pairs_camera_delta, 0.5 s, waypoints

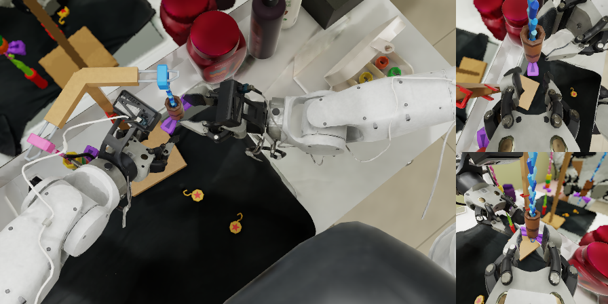R -75 -74 778, -99 -10 11, 13 -97 21, 41. L -121 -34 793, 44 -51 74, 83 54 -12, 41. Camera 980, 0 -21 -98

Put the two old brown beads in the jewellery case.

R: position x=-11 y=-2 z=+0 rotation rx=-0.1 ry=+0.0 rz=+0.0 grip=+1 | L: position x=+4 y=-6 z=+1 grip=+1
